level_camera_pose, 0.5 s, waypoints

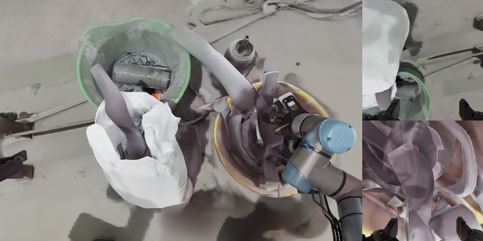R 331 791 213, -6 91 42, -100 -8 2, 87. L -422 505 49, 0 89 46, -100 -3 5, 88. Camera 1120, -3 97 24, 100 3 0
R583698303494591542400492502087 L395626262500589546400497505088

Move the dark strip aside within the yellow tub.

R584732317494591542400494499087
